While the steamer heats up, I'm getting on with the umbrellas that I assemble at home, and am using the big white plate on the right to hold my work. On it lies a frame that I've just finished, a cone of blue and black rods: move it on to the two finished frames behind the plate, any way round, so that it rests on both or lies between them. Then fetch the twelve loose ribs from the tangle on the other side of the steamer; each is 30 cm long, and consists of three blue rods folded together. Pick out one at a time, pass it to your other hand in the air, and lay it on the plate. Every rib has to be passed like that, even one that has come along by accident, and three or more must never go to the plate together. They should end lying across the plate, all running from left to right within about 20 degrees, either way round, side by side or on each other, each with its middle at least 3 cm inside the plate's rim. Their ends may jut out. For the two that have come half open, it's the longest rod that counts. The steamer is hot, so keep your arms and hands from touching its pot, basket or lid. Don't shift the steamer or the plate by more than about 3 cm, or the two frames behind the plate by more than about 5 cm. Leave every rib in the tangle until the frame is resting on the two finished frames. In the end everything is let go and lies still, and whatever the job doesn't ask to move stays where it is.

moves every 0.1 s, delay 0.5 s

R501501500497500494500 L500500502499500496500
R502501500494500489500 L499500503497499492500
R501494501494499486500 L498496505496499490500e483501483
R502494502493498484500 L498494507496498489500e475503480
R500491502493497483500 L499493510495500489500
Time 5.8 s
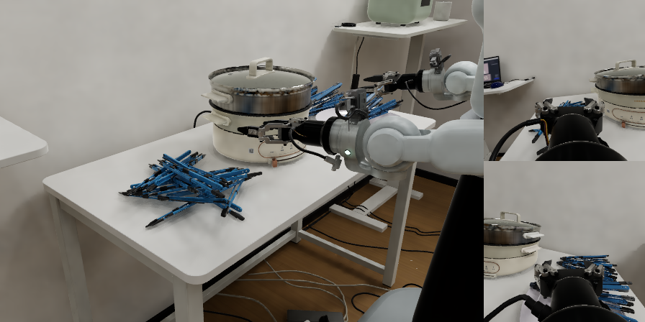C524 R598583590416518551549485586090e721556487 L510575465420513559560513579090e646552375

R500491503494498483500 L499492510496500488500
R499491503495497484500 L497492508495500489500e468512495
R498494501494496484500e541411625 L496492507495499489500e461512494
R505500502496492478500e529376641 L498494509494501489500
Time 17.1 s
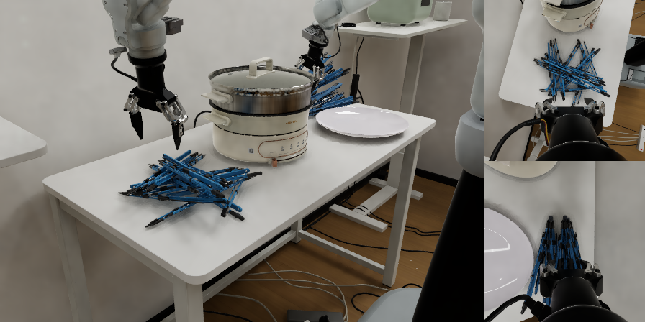C524 R562599641483594530433467567071e635485569 L464584455500599516589507454090e523451407

R500509499
R501510499
R501510499
R501510498
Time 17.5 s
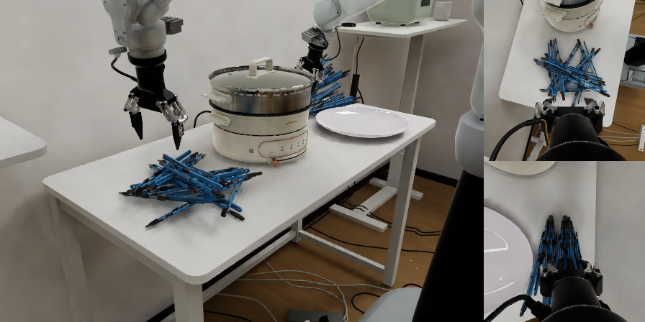C524 R562602641483594530433467567071e634487568 L464584455500599516589507454090e523451407

R501508497
R500508497
R501509497
R501511497
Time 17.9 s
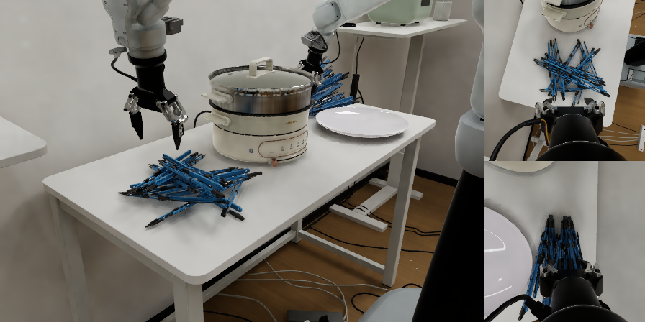C524 R562604642483594530433466566071e633490568 L464584455500599516589507454090e523451407

R501512497
R501512497
R500500500500500500490
R500500500
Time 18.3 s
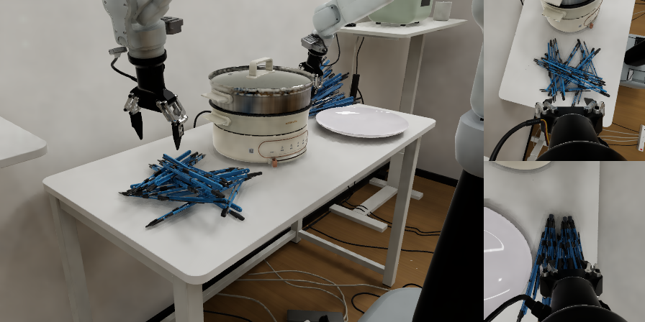C524 R562606642483594531433466566071e632492567 L464584455500599516589507454090e523451407

hold
hold
R501502499
R501502499
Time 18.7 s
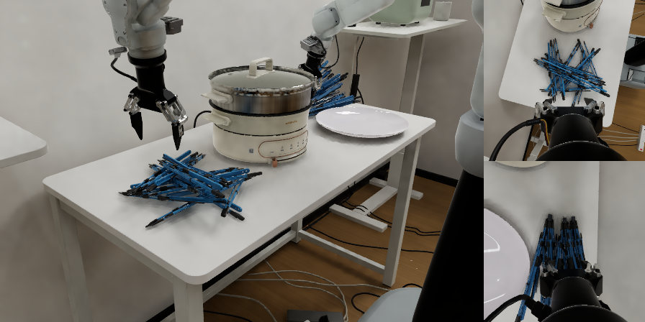C524 R561607643482593531434465566071e632493567 L464584455500599516589507454090e523451407

R501502499500500500518 L505502501500496500460
R501501499500500500518 L509504502499493501460
R504489495500500500517 L515507504499490501460
R506478492500500500507 L518508505499489502470
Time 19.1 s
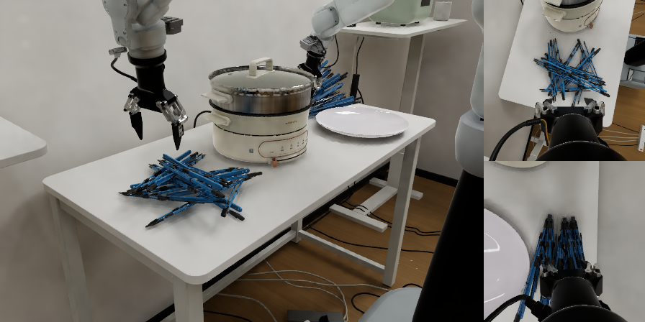C524 R560607643482593531434465566071e631494566 L464584455500599516589507454090e523451406

R507470490 L521508504499488502482
R507468488499500501500 L521508504498488501491
R509474480497499502500 L521508504498488501500
R510477477496498503500 L520507506499488502500e500500494
